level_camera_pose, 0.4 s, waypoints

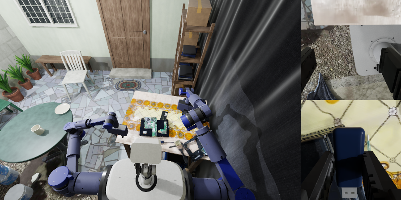R 301 959 689, 0 100 0, -93 0 36, 19. L -246 955 478, 0 100 0, 98 0 -21, 47. Camera 1096, 0 74 67, 100 0 0
R575740422500600500407500536019 L438739370500600500598500479047

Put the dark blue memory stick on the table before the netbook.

R571741421501600500436501577000 L438739370500600500598500479046
